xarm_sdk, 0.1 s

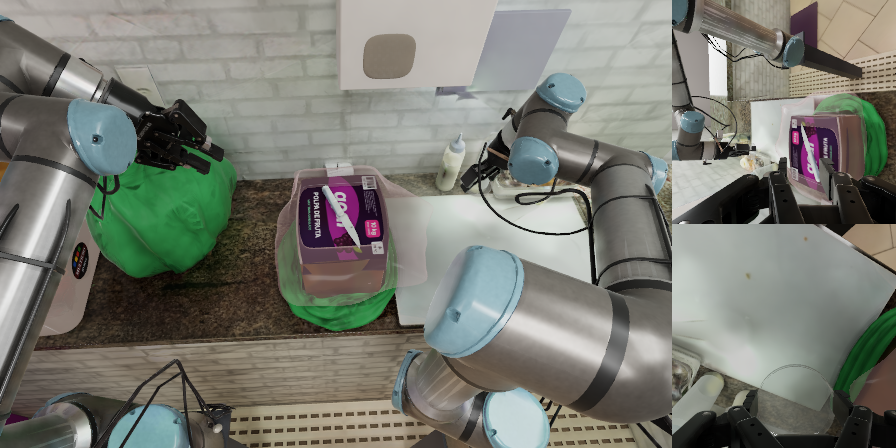R 513 -364 246, 18 16 -97, -45 89 6, 76. L 363 181 513, 0 -71 -71, 1 71 -71, 36. Camera -91 -1 981, 56 -2 -83, -5 -100 0
right.set_servo_cartesian([512.8, -364.2, 245.5, 176.4, 13.3, -154.1])
right.set_gripper_position(742)
left.set_servo_cartesian([362.6, 181.0, 513.3, -135.0, 0.3, 179.6])
left.set_gripper_position(347)

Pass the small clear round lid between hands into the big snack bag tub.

right.set_servo_cartesian([529.3, -233.5, 292.6, 175.5, 21.3, -139.1])
right.set_gripper_position(353)
left.set_servo_cartesian([362.5, 180.9, 513.1, -134.9, 0.4, 179.6])
left.set_gripper_position(348)
